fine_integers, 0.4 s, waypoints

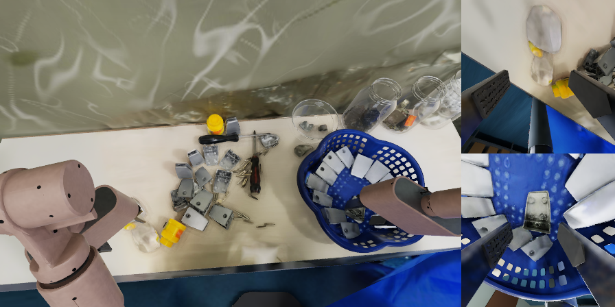R 487 -148 46, 10 18 -98, -49 -85 -21, 65. L 432 423 103, 3 0 -100, 68 -74 2, 82. Camera 376 173 667, 40 2 -91, 1 -100 -1
48748,-14806,4570,-28385,7681,-795,6511,43169,42306,10280,29150,11388,484,8200

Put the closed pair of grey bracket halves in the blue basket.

49543,-7704,8608,-28623,1583,-3060,6598,43169,42306,10280,29140,11379,472,8200
